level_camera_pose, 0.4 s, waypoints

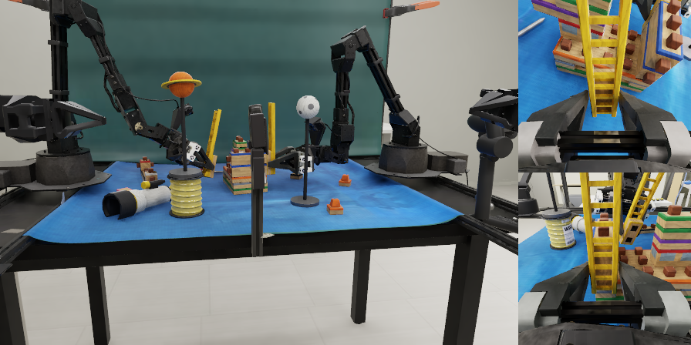R 32 190 968, -97 1 -25, -25 1 97, 31. L -141 205 981, 80 52 29, 45 -21 -87, 31. Camera 274, 0 22 98, 100 0 0
R508548492403501475475501597031 L465551495580552529545479413031

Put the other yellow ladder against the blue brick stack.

R508548492403501475475501597021 L468550489589537528533492406021
